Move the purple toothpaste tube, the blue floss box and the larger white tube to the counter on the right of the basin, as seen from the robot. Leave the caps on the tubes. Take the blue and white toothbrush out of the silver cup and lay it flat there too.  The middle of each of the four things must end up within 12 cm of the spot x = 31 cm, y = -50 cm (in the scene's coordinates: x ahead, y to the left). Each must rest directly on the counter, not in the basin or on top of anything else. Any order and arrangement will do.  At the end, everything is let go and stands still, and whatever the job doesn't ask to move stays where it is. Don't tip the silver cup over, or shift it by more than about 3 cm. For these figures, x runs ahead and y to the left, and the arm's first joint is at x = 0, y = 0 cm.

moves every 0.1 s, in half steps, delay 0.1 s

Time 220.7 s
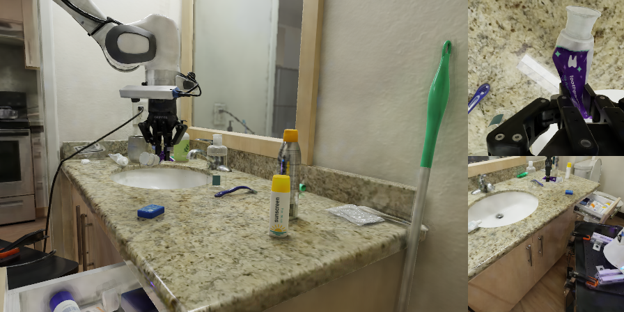C508 R458531452498600501405498530021e360409412

R585516470499514499490
R592528465497516497490
R582522473497512497490
R572534484496506496490
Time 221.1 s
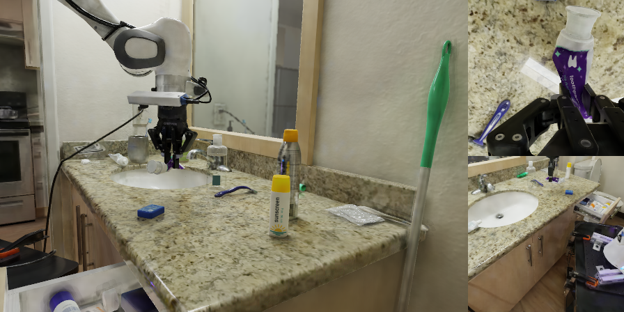C508 R463536446497600502407496537021e365412415

R561540499497502494490
R554544506498500493490
R550542508498500493490
R548532509498500493490
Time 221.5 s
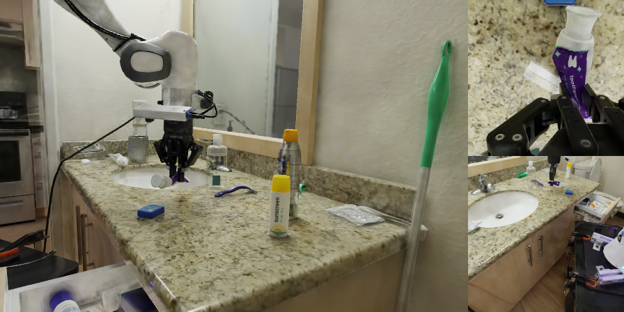C508 R467544443496600501408496539021e370415419

R547520511498500493490
R544512514500498492490
R543506515500498492490
R540504515501498493490
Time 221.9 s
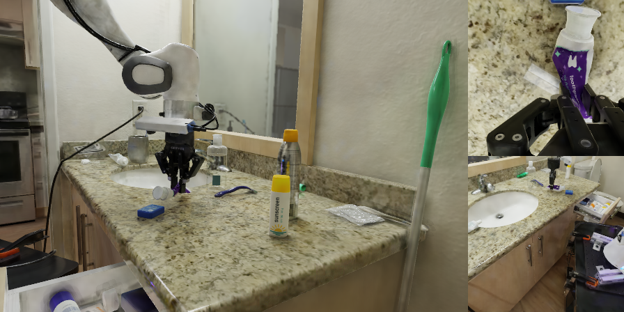C508 R468550443496600500408496539021e374418422

R539504517501498493490
R539500514501498493490
R539498514498498493490
R539498514498500493490
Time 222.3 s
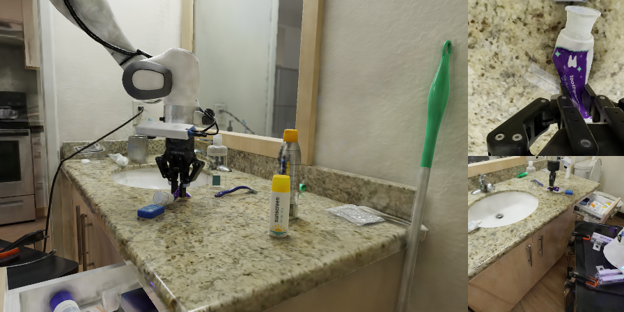C508 R468552443496600500408496539021e375419423

R539494517500500492490
R539492517501500493490
R537492515501500493490
R537492515500498494490
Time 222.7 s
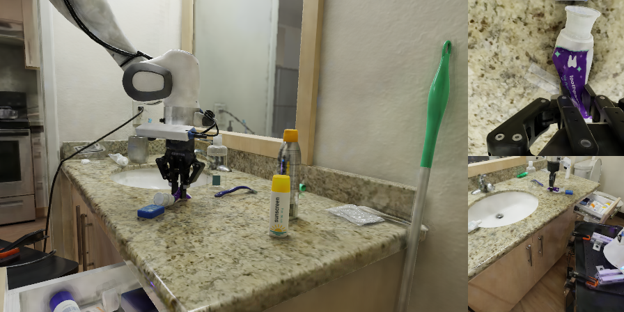C508 R468553443496600501408496539021e375419423

R536492514498498493490
R536492514498498493490
R536492514498498493490
R536492514498498493490
R536492514498498493490
R536492514498498493490
R532492513
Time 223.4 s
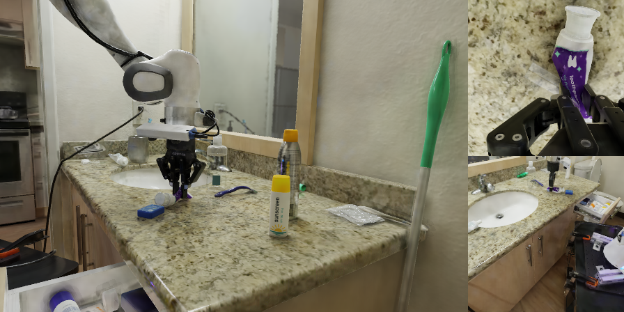C508 R469553443497600501408497539021e375419423

R524492509
R514494505
R504494501
R499496499
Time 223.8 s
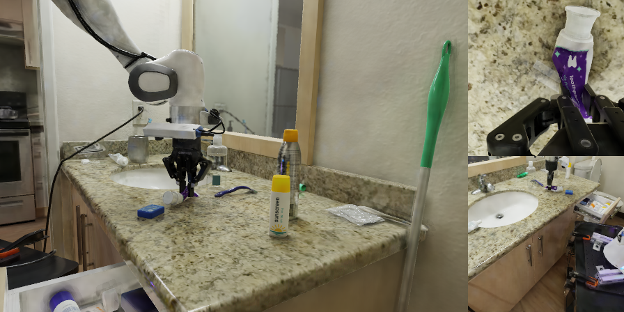C508 R473552445499600500408499538021e377420425

R497496497
R496496499
R496494499
R496494499
R496494499
R496496499
R496496499
R496496499
R496496499500502500539
R496494499500502500539
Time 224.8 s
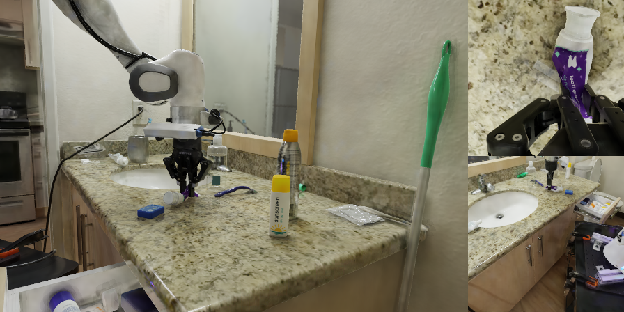C508 R473553445499600500408499538022e377421425

R496494499500502500538
R496494499500502500530
R496446499500502500521
R494398500500502500513
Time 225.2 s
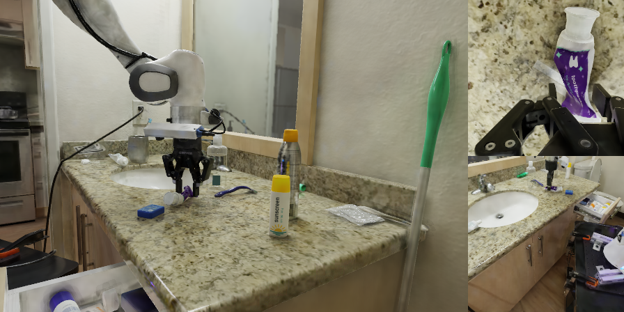C508 R473552445500600500408500538056e375419424

R478362521506502500500
R461340543514502499500
R442368560518502498500
R432402568518502498500
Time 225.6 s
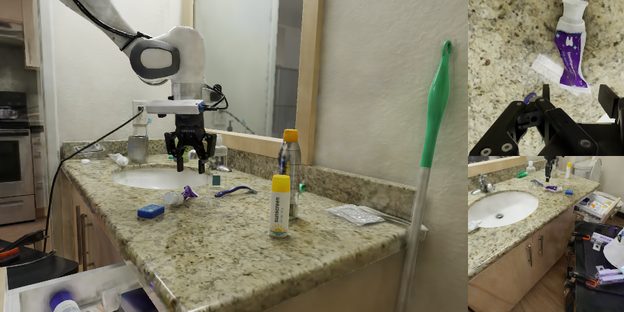C508 R475536450502600504407501538060e371415420

R423438568515502498500
R431470551511502500500
R434482556511502500500
R437486562514502497500
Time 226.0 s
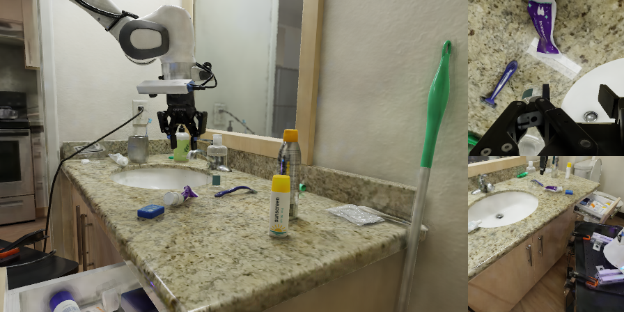C508 R468525460504599511407500538060e363411414

R436486575518504495500
R442488563517504496500
R440486565517504496500
R440486567520504496500
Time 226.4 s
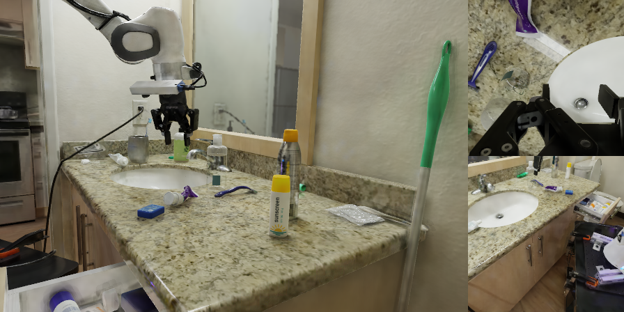C508 R462524470507598517407500538060e359409413

R437484578521504495500
R443486562517504496500
R442486563517502496500
R439486566518504498500
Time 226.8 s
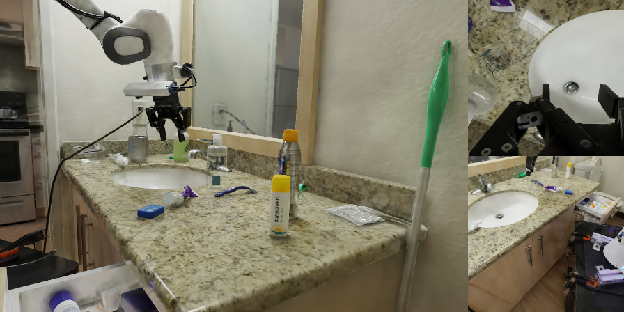C508 R455522483510596525407500538060e356408413

R436484575520504496500
R444488560515504498500
R443488562517502496500
R444486563517504496500
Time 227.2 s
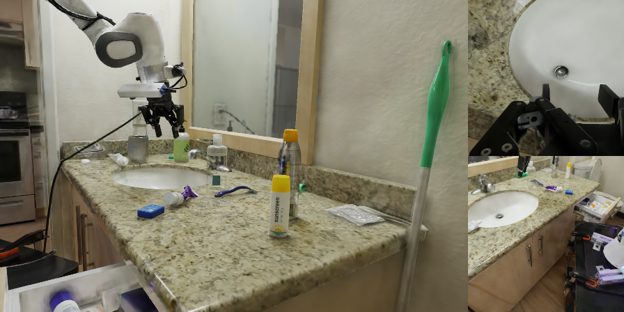C508 R450520493513594531408500538060e354408413

R441486570520504496500
R446488556515504498500
R446488559515502498500
R446486562517504496500
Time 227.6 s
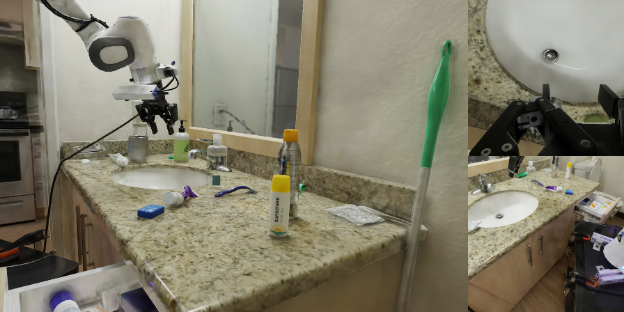C508 R443518505515591538408499538060e352408414

R441484570518504495500
R448488556515502498500
R447490557515502498500
R450490560515504498500
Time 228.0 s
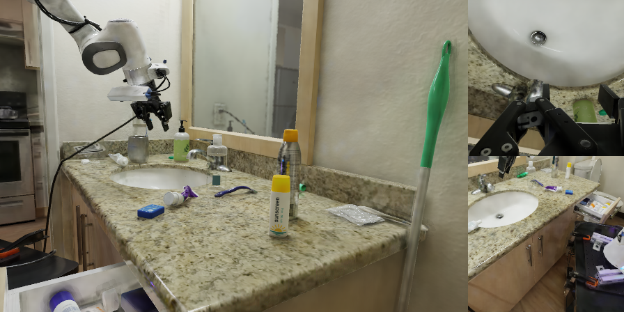C508 R438516515518588545408499538060e351408415

R449492570517502494500
R457496556513502495500
R457500558513502495500
R459502563513502495500
